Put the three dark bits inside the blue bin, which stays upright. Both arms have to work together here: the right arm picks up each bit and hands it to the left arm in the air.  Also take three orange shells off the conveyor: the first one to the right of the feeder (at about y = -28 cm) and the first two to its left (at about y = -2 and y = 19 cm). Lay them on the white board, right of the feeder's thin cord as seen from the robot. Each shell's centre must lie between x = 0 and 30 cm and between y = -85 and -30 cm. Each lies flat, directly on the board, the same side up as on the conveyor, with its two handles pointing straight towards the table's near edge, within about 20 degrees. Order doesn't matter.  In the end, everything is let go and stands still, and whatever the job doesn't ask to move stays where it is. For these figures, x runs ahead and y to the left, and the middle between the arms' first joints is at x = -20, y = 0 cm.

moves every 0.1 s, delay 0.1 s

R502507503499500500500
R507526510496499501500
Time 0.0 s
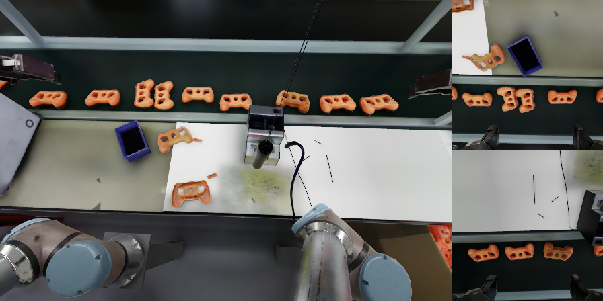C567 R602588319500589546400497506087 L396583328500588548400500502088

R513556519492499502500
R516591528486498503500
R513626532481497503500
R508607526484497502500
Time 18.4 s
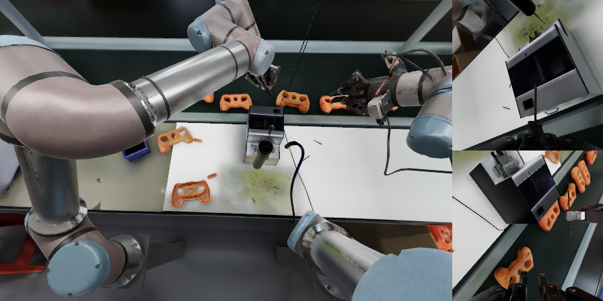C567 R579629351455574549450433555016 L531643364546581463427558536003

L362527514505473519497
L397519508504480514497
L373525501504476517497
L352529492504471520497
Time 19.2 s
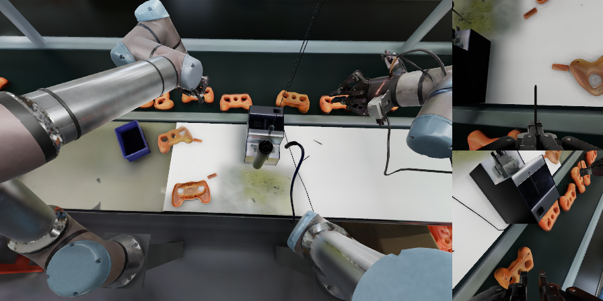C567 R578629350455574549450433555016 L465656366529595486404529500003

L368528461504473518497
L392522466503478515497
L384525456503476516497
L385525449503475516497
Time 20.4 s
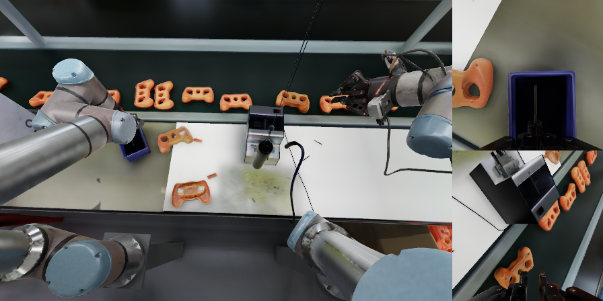C567 R578629350455574549450433555016 L401671340501600499410500456003

L495500497
L498499499
hold
hold
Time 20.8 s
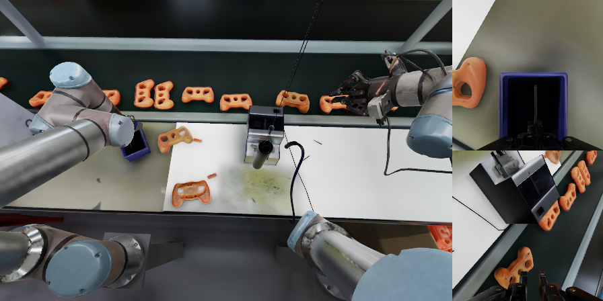C567 R578629350455574549450433555016 L400671339500600500411500455003

hold
R499505498498500499500
R498520494494500498500
R496541488487501495500
R494566480480502491500
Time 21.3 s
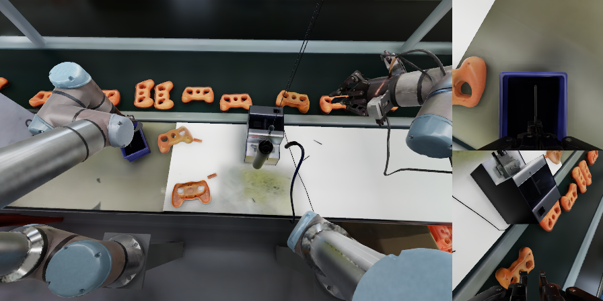C567 R578631350455576547449435556016 L400671339500600500411500454003

R493586470473503486500
R494600461469504481500
R496606453467505477500
R500603449468505474500
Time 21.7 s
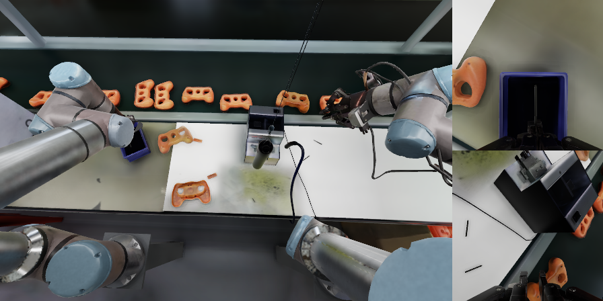C567 R577649344464588532445452568016 L400671339500600500411500455003

R503594447471505472500
R507581450475505472500
R508564456480504475500
R507546467486503480500
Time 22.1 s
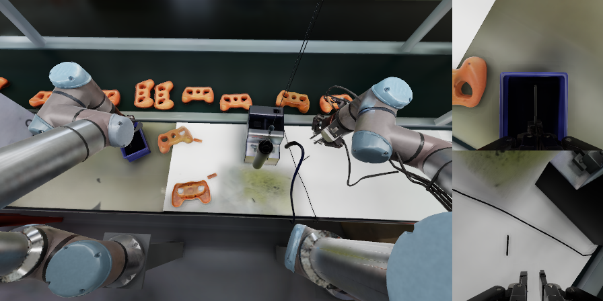C567 R577672332486598510441484579016 L400671339500600500411500455003

R505529478491502487500
R503517487495501492500
R502509493498500496500
R501505496
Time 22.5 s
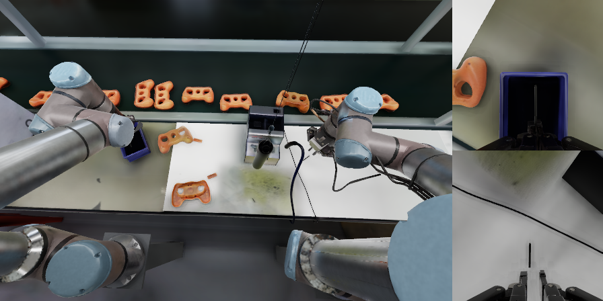C567 R578681326499600501441499581016 L400671339500600500411500455003

R501502498
hold
hold
hold
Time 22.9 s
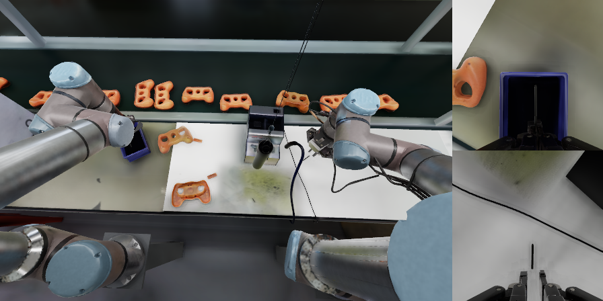C567 R579682325500600500441500581016 L400671339500600500411500455003

hold
R498503498 L501504500500501500497
R496505496 L502508501500502500497
R495508496 L502512501
R494510495 L502515501
R496512497 L502516501
R497513498 L502517500
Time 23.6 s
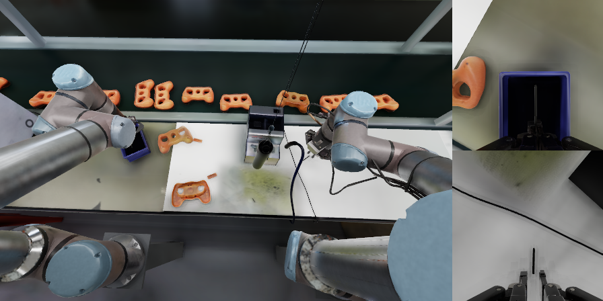C567 R578683324500600500441500581016 L400673339500600500410500456003

R498512499 L501517500
R499511499 L501517500
R499508500 L501517500
R500506500 L501518499
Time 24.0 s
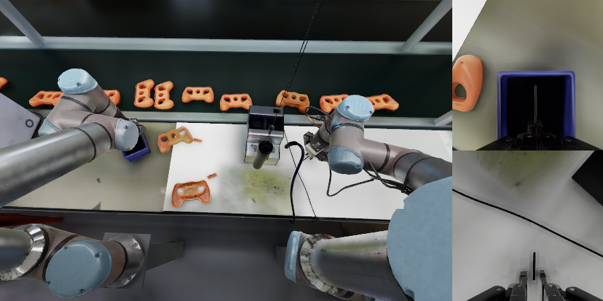C567 R577686323500600500441500581016 L400677339500600500410500456003

R500504500500500500494 L501514499
R500502500500501500494 L501510499
R500501500500501500490 L500506500500501500524
R500501500500501500490 L500503500500501500524
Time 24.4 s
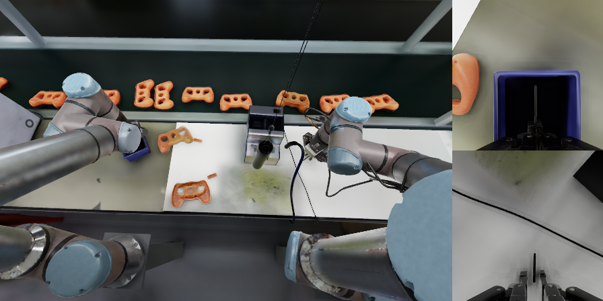C567 R577687323500600500441500581014 L401681339500600500410500456003

R500500500500501500492 L500501500500501500524
R500500500500501500493 L500499500500500500524
R500500500500501500493 L500495500500500500512
R500500500500501500494 L500491500
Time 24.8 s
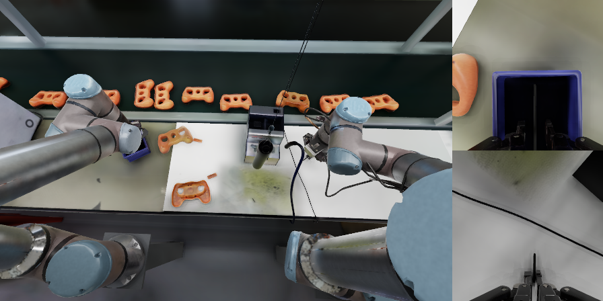C567 R577688323500600500442500581004 L401682339500600500410500457027

L500489500
L501486501
L501486501
L501486501
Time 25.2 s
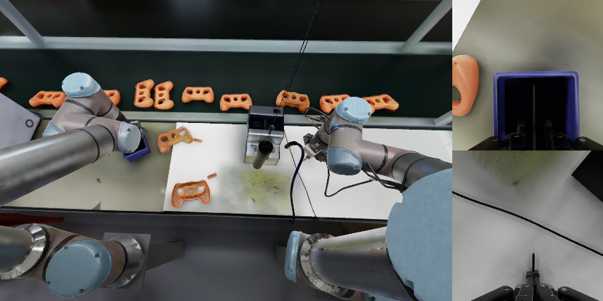C567 R577688323500600500443500582002 L401680339500600500410500457026

L500488501
R500495500 L500486501
R500490500 L500483501
R500485500 L500481501
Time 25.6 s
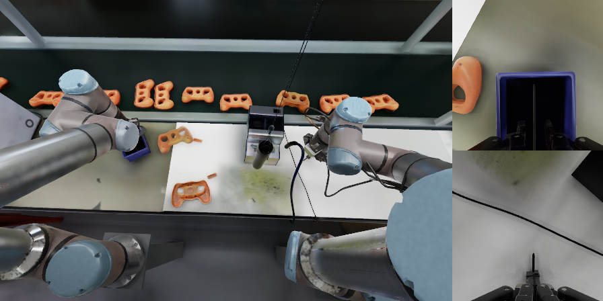C567 R577687323500600500443500582002 L401677339500600500410500457026

R500481501 L500479501
R500484501 L500483501
R500489501 L500487501
R500493501 L500492501
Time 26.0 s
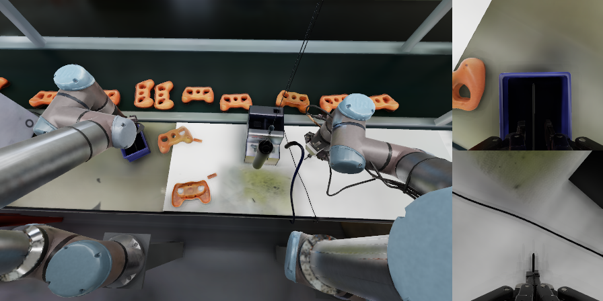C567 R577684323500600500443500582002 L401673339500600500410500457026

R500496501 L500495501
R500498501 L500496500
L500497500
L500498500
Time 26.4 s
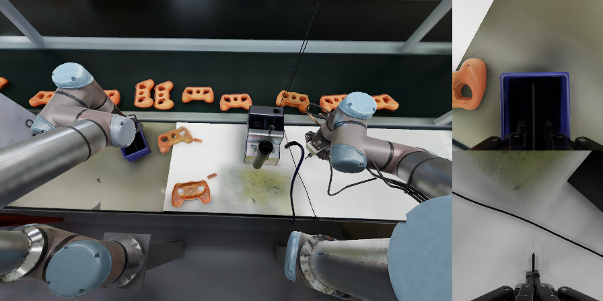C567 R577683323500600500442500582002 L401672339500600500410500457026

hold
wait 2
R499497502501499501498
R497490509503499505498
R494479520507498511498
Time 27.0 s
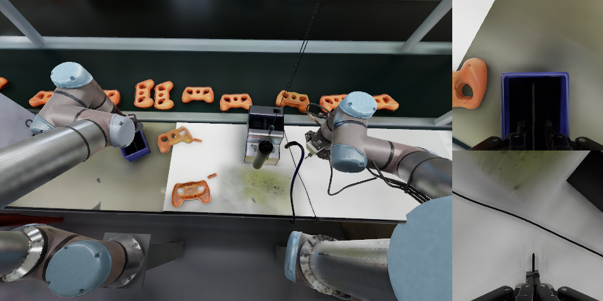C567 R577682324500600500442500582002 L401671339500600500410500456026

R492464532512498517498
R491448544518497522498
R492431553523496526498
R495415558528495527498
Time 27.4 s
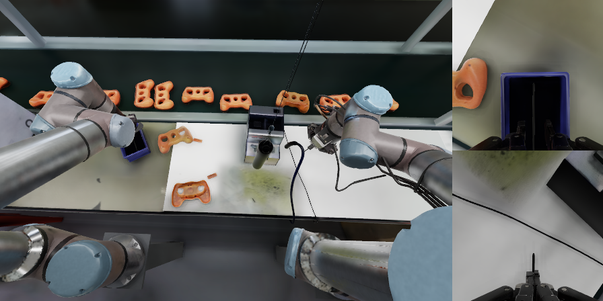C567 R575675330487599509442485580002 L401671339500600500410500456026

R499403559532494526498
R503397556533494523498
R506399549533495520498
R508409539529496516498
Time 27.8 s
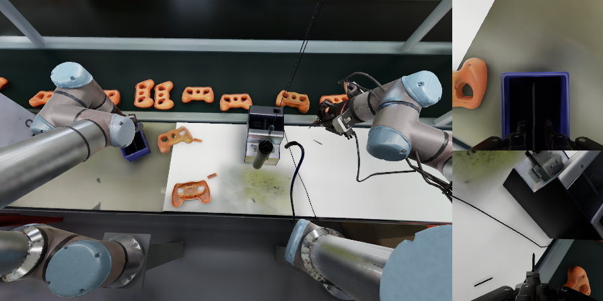C567 R574654344466589531445454570002 L401671339500600500410500456026

R508429528523497511498
R506452517515498507498
R504471510509499504498
R503485505505499502498
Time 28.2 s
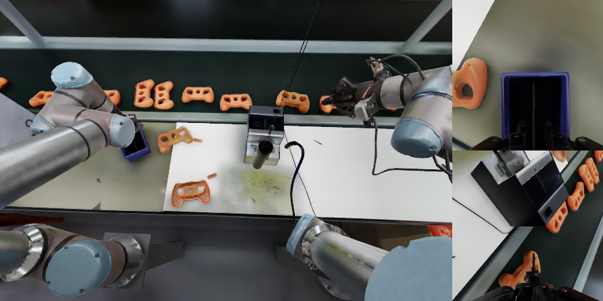C567 R576635352456576547449435557002 L401672339500600500410500456026

R502493502
R501497501
hold
hold
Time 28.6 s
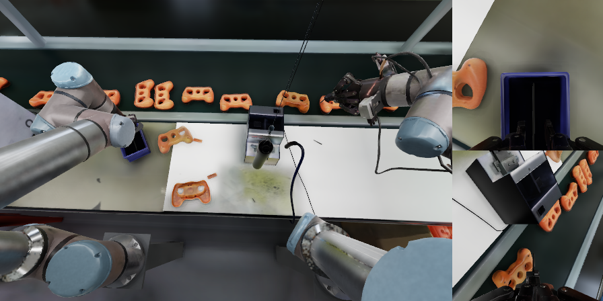C567 R576633353454574549449433554002 L401672339500600500410500456026

hold
L504498503500501499500
L515495511499504497500
L534490523499508495500
L557484537498513491500
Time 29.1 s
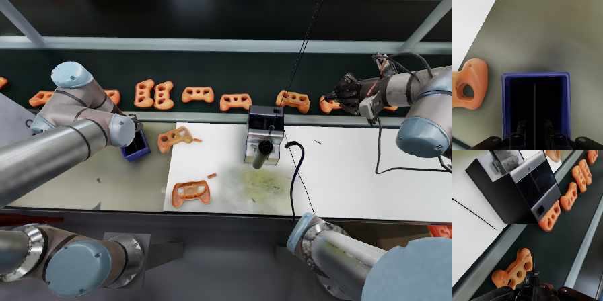C567 R576633353454574549449433554002 L402671340501600500409501457026

L582478550497519488500
L608472559497524484500
L590476548497520487500
L609472550497523485500
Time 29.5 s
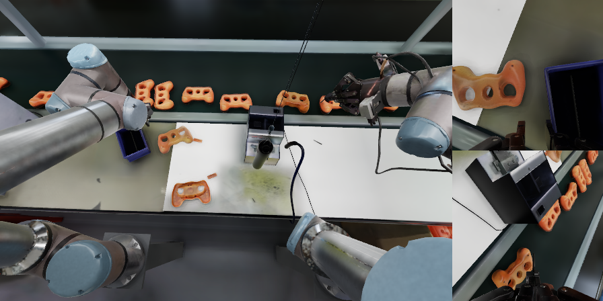C567 R576633353454574549449433554002 L422666352511599496404510473026

L627468549497527482500
L605473538497522485500
L628468538497526482500
L596476526497519487500
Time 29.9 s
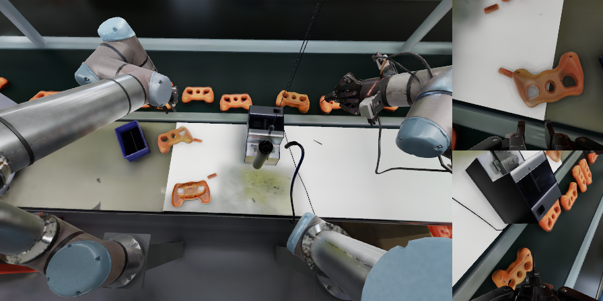C567 R576633353455574549449433554002 L446660362521597491403520489026

L621471525497524484500
L644466520496528481500
L620471515497524484500
L640466508496527481500
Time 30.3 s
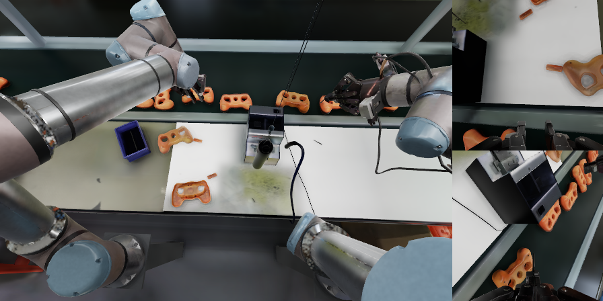C567 R576633353454574549449433554002 L474653368532593483406533507026

L604475503497520485500
L623470496496523482500
L638467486496526480500
L614473487496522484500
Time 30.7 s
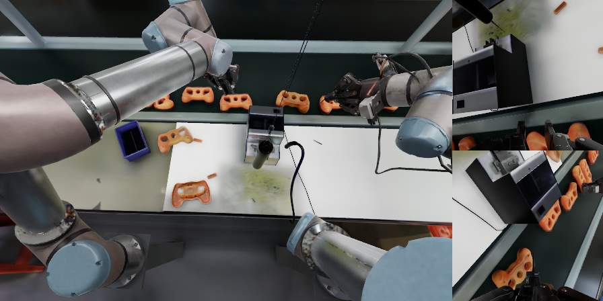C567 R576633353454574549449433554002 L504646369540588473415547524026

L625470478496524482500
L627469469496525481500
L600475473496519484500
L601474467496520484500
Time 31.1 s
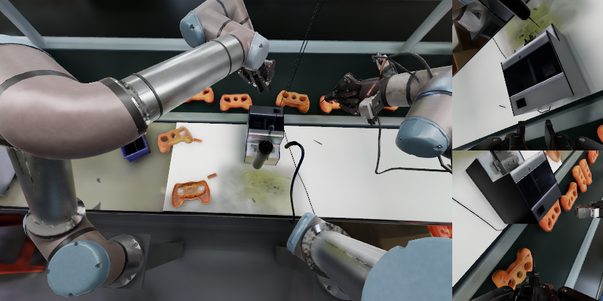C567 R576633353454574549449433554002 L534639365546580462429559538026

L596475464496519484500
L592476462496518485500
L581478463496516486500
L561483470497512489500
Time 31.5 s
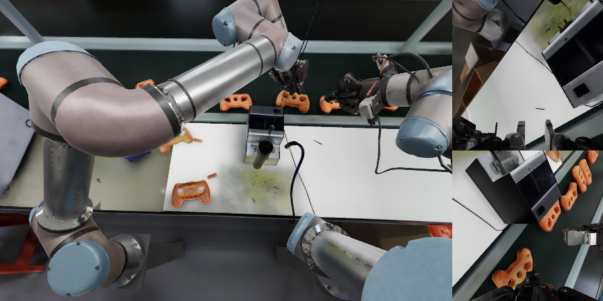C567 R576633353454574549449433554002 L557633356550572451445569546026

L540489479498508493500
L523494488499505496500
L512497494499503498500
L506499497
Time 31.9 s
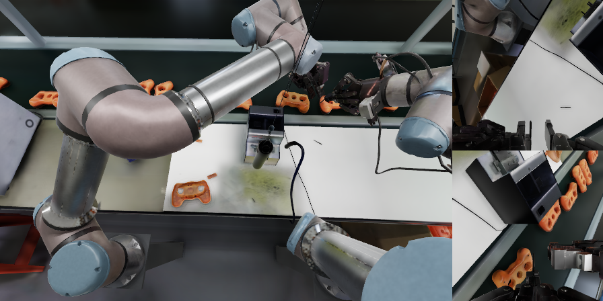C567 R576633353454574549449433554002 L568629351550567446453574549026

L503500499
L502500499
hold
L503502498
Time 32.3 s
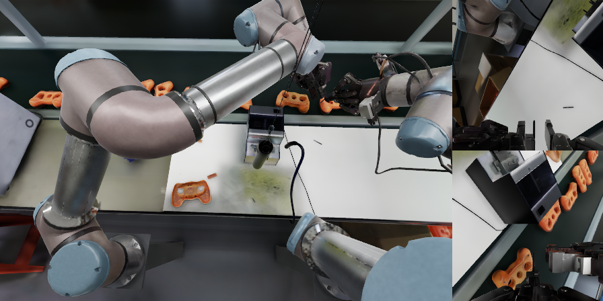C567 R576633353454574549449433554002 L570629350550567445454574549026

L504505495
L506507494
L507509492
L505508493
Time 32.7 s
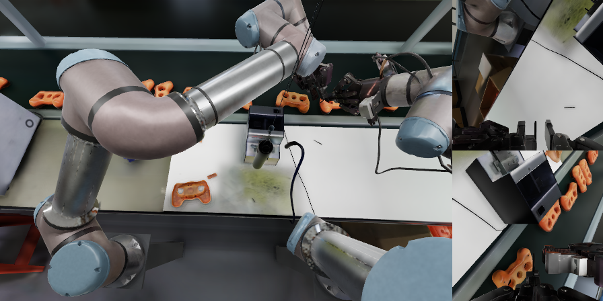C567 R576633353454574549449433554002 L571630349550567445455574549026

L505508494
L505508494
L505507495
L503506496
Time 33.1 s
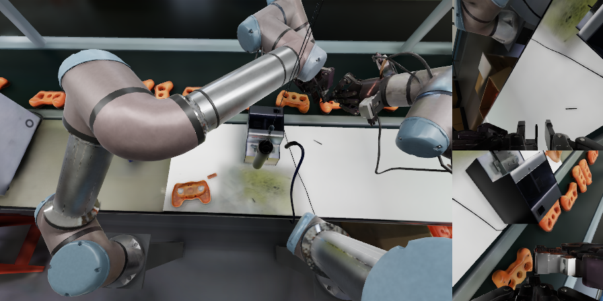C567 R576633353454574549449433554002 L572632347550567445455574549026

L502505497
L501504498500499500474
L500503499500499500474
L500502499500499500474
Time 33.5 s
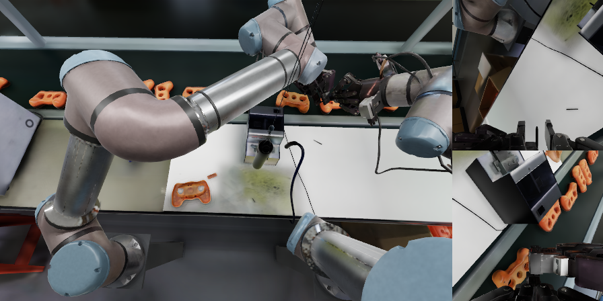C567 R576633353454574549449433554002 L573633347550567445455574549026

hold
L500500499501500500487
hold
R500500500500500500515
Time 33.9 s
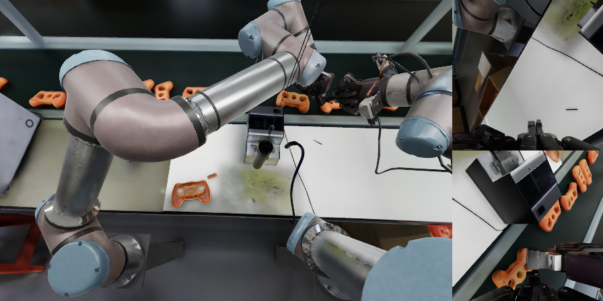C567 R576633353454574549449433554002 L573634347551567445454574549003

R501499500500500500515
R501499500500500500515
R501499500500500500515
R502498499
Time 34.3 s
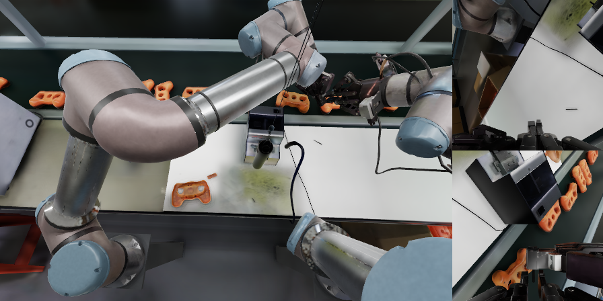C567 R576633353454574549450433554015 L573634346550567446454574549003

R503497498
R503496497
R503495497
R502495497
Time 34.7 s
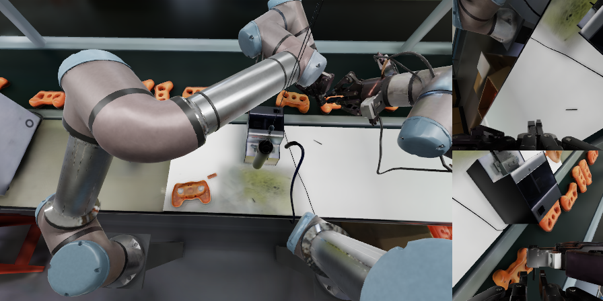C567 R577632352454574549449433554016 L573634346550567446454574549003

R502495497
R502496498
R504494496 L498498503
R505491495 L496495505
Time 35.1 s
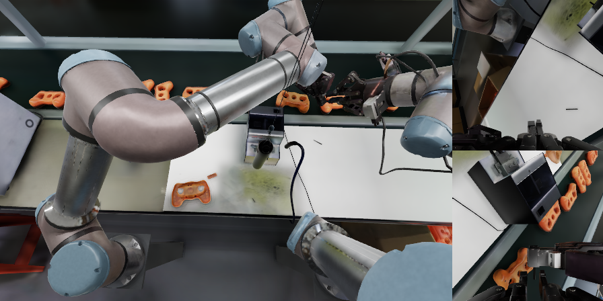C567 R577631352454574549449433554016 L573633346550567446455574550003

R505492495 L496495505
R503494496 L496497504
R502496498 L497498503
R501498499 L498500501
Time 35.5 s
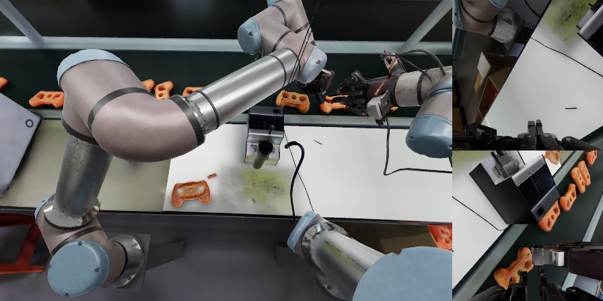C567 R578629351454574549449433554016 L572632347550567446455574550003

hold
hold
L496501503500499501497
L484504509500497503497
L466508518501493506497
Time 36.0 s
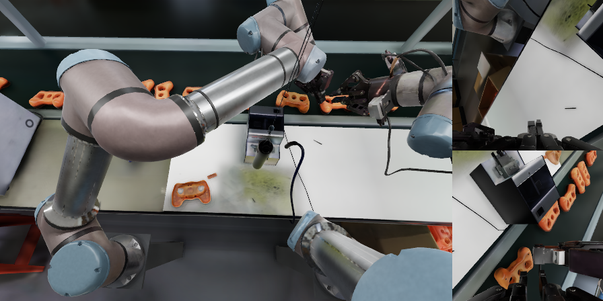C567 R579629350454574549450433554016 L572632348550567446454574549003

L443512528502488510497
L417517537504483513497
L392522543505479517497
L367528545506474520497
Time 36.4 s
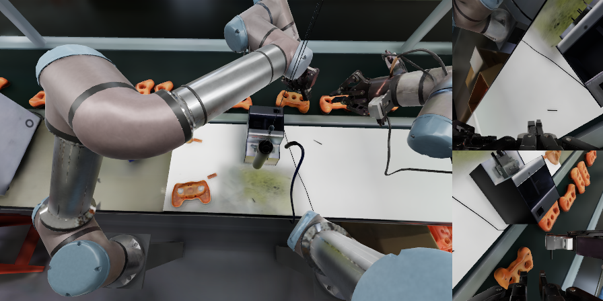C567 R578629350454574549450433554016 L560635354550572451445570546003

L391522534505479517497
L374526530505476519497
L358529524505473521497
L383524517504478517497
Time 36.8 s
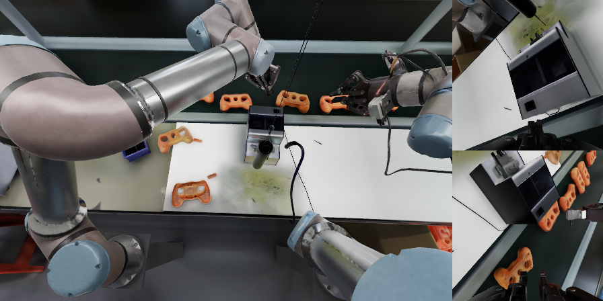C567 R579629350454574549450433554016 L527642364545582465425556535003

L362528512504474519497
L397521506503480514497
L374526499504476517497
L353531489504472520497
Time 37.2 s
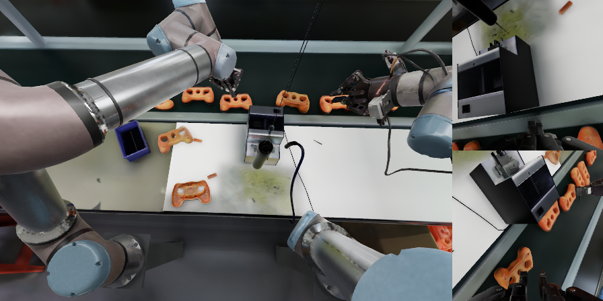C567 R579629350454574549450433554016 L500648367539588475413545522003

L378526488504476516497
L360530478504473519497
L397522480503480514497
L380526470503476516497
